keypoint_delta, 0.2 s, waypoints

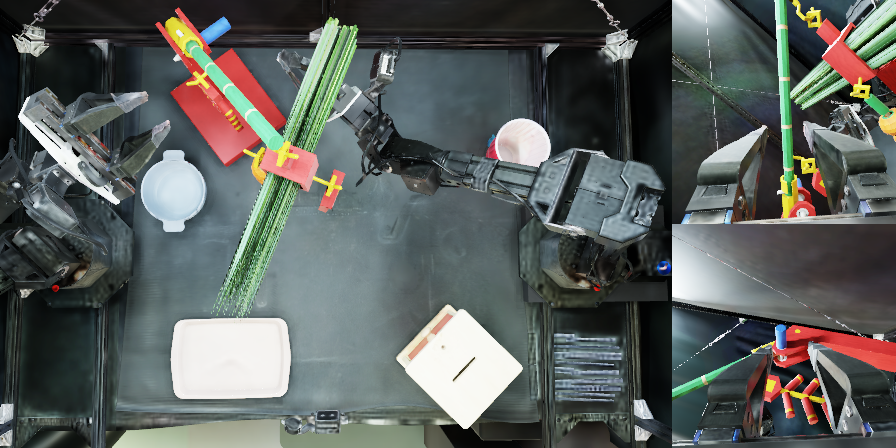R -56 723 289, -73 -32 61, -19 95 26, 34. L -199 573 162, 91 -25 32, 39 74 -54, 34. Camera 1005, 2 100 6, 100 -2 0

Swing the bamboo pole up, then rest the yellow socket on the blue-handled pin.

R501500499501496500499505502 L499500501502502496498496502
